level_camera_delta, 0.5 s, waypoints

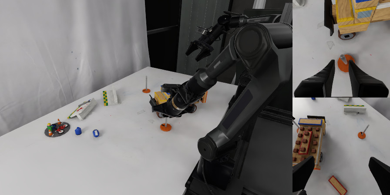R 247 244 937, -69 70 -18, -28 -2 96, 100. L 88 414 626, -21 77 60, 97 13 18, 26. Camera 497, 0 47 88, 100 0 0

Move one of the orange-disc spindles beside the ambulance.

R500500500500500499501 L500504502501503497499
